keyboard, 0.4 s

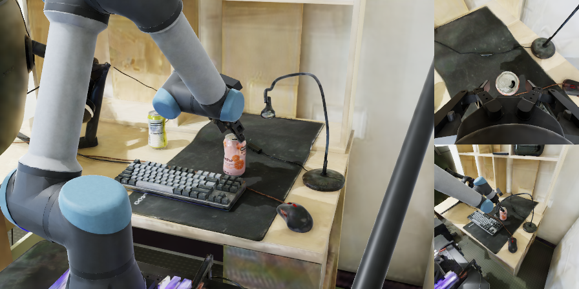R 44 530 1316, 42 86 28, 55 0 -83, 85. Camera 660, 0 39 92, 100 0 0

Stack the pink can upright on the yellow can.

> d2 f23 w1
